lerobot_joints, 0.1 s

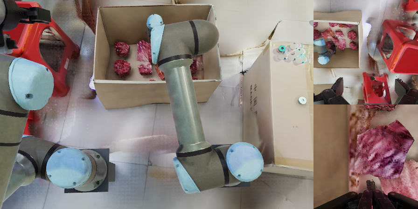R joints 100 -12 73 -160 -91 -82, 714 -14 63, 15 0 -99, -99 -4 -15, 0. L joints 72 -127 112 -103 -82 -16, 368 322 814, 48 0 -88, 0 100 -1, 88. Camera -47 4 1377, 29 -1 -96, -4 -100 0
{"right_j1.pos": 99.7, "right_j2.pos": -12.4, "right_j3.pos": 72.7, "right_j4.pos": -159.8, "right_j5.pos": -91.4, "right_j6.pos": -81.9, "right_grip.pos": 0, "left_j1.pos": 72.3, "left_j2.pos": -127.3, "left_j3.pos": 112.2, "left_j4.pos": -102.8, "left_j5.pos": -82.4, "left_j6.pos": -15.6, "left_grip.pos": 100}

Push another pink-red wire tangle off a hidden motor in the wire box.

{"right_j1.pos": 99.6, "right_j2.pos": -10.6, "right_j3.pos": 71.3, "right_j4.pos": -160.2, "right_j5.pos": -91.4, "right_j6.pos": -82.0, "right_grip.pos": 0, "left_j1.pos": 72.3, "left_j2.pos": -127.3, "left_j3.pos": 112.2, "left_j4.pos": -102.8, "left_j5.pos": -82.4, "left_j6.pos": -15.6, "left_grip.pos": 100}
